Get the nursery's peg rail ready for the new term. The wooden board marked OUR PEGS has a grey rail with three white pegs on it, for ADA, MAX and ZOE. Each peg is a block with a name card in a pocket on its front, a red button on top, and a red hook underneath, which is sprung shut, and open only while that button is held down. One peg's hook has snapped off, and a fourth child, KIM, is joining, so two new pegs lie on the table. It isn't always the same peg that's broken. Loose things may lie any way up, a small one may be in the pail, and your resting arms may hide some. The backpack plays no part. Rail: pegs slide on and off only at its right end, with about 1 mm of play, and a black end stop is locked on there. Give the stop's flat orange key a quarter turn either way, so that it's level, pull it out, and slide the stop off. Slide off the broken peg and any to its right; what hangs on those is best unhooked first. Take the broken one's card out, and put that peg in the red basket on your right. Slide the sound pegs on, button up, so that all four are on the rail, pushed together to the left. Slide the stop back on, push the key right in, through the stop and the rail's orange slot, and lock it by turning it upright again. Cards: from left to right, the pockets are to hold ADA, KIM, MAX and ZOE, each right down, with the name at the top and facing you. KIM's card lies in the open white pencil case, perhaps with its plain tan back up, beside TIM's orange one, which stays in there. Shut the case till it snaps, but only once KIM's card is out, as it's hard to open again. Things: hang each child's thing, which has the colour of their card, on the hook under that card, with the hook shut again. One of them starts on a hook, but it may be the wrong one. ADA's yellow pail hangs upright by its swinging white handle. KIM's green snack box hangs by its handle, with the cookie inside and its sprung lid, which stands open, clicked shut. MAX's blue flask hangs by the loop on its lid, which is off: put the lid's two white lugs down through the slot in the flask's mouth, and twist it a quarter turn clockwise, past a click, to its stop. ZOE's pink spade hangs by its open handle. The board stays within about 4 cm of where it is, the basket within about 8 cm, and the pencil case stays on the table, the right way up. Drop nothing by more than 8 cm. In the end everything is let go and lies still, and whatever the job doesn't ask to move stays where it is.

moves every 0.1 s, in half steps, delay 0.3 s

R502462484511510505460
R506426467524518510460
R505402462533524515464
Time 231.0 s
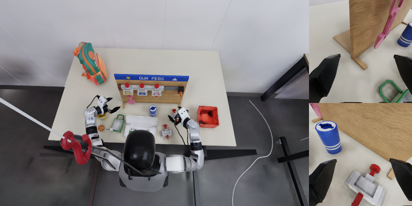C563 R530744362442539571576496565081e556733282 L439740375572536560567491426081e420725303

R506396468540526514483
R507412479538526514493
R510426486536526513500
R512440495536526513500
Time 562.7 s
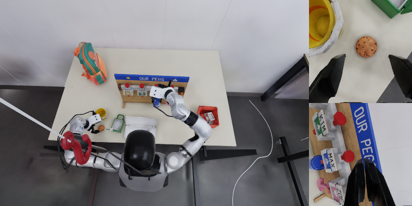C563 R505686375459548578523423560000e553679309 L411757339530594517546502411065e406702287

L502514500
L500510498
L499506498
L500504498
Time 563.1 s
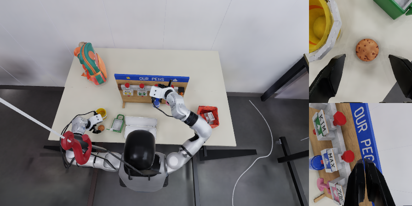C563 R505686375459548578523423560000e553679309 L412759340530594517546502411065e407703288

L500504498
L500504498
hold
hold
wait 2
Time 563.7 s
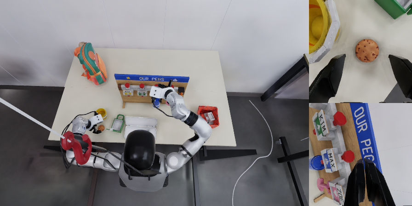C563 R505686375459548578523423560000e553679309 L412760340529594517546501411065e407704288

L504506501
L505512503
L505512503
L503514503
L503514503
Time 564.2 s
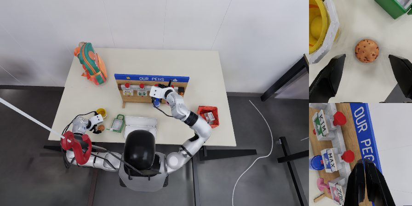C563 R505686375459548578523423560000e553679309 L412761340530594516546501411065e407705288

L503512503
L500510502
L500508500
L500508500
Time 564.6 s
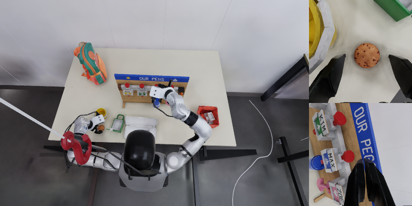C563 R505686375459548578523423560000e553679309 L413763341530594516545501411065e407706289

L500506500
L500506500
L500508502
L500508500
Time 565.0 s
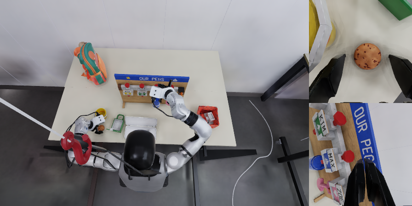C563 R505686375459548578523423560000e553679309 L413764341529594516546501411065e407707289

L500508500
L498506500498500500460
L500500500500500500460
L500500500500500500460
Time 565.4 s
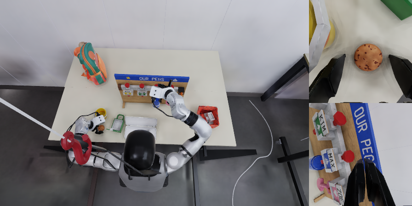C563 R505686375459548578523423560000e553679309 L413765341530594516546501411065e407708289

L500500500500500500461
L500500500500500500461
L500500498500500500461
hold
